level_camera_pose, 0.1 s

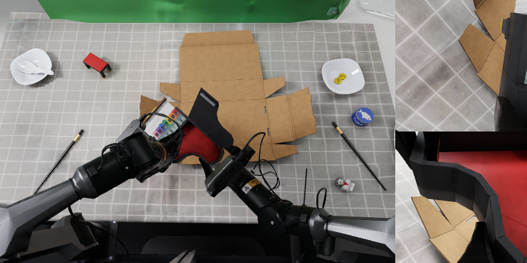R 24 704 195, -58 38 72, 67 -27 69, 55. L -84 700 189, 13 96 25, 67 -27 69, 10. Camera 856, -2 94 34, 100 2 0
R506676299442538572567473569055 L479675297513596525567473569010

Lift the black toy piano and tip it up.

R505672299440536572567473569040 L479675297512596525568474569000
